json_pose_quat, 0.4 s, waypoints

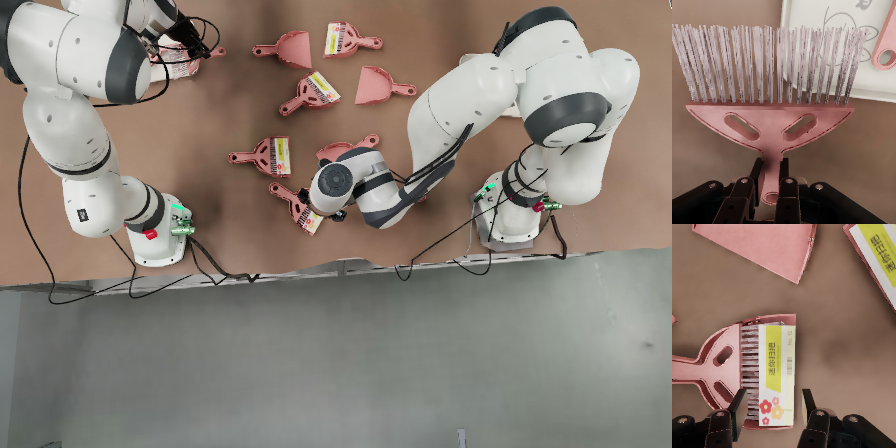R -31 45 70, 8 13 -99, -51 -84 -16, 51. L 492 367 102, 6 -28 -96, 97 23 -1, 17. Camera -315 8 1161, 22 -1 -98, -7 -100 -1
{"right": {"position": [-0.031, 0.045, 0.070], "rotation": [0.075, -0.960, 0.269, -0.022], "gripper": 0.051}, "left": {"position": [0.492, 0.367, 0.102], "rotation": [0.113, 0.611, 0.777, -0.094], "gripper": 0.017}}

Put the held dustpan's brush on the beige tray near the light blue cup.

{"right": {"position": [-0.032, 0.046, 0.069], "rotation": [0.075, -0.959, 0.271, -0.023]}, "left": {"position": [0.566, 0.482, 0.090], "rotation": [0.133, 0.638, 0.749, -0.119], "gripper": 0.000}}
